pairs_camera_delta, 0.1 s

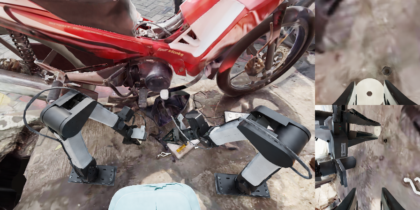R 44 171 710, -86 30 42, 52 47 72, 26. L -105 204 816, 50 59 64, -18 79 -59, 29. Camera 834, -4 -55 -83

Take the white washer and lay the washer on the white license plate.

R: grip=+1 | L: position x=+23 y=-9 z=-37 rotation rx=+2.6 ry=+4.4 rz=-4.2 grip=-29
